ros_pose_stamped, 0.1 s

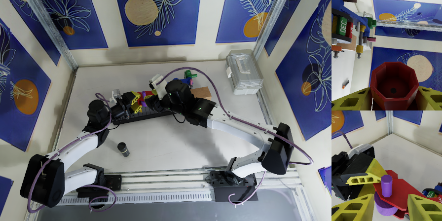R 269 45 318, 61 70 -38, 74 -67 -5, 33. L 295 99 257, 57 -82 -3, 11 5 99, 40. Camera -196 -23 941, 53 1 -85, -3 -100 -3
right_pose: {position: {x: 0.2685, y: 0.0447, z: 0.3182}, orientation: {x: -0.764, y: -0.322, z: -0.502, w: 0.246}}
right_gripper: {position: 0.0330}
left_pose: {position: {x: 0.2953, y: 0.0990, z: 0.2568}, orientation: {x: 0.670, y: 0.255, z: 0.168, w: 0.677}}
left_gripper: {position: 0.0405}

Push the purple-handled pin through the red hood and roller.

right_pose: {position: {x: 0.2594, y: 0.0408, z: 0.3203}, orientation: {x: -0.762, y: -0.325, z: -0.501, w: 0.252}}
right_gripper: {position: 0.0336}
left_pose: {position: {x: 0.2953, y: 0.0990, z: 0.2568}, orientation: {x: 0.670, y: 0.255, z: 0.169, w: 0.677}}
left_gripper: {position: 0.0371}
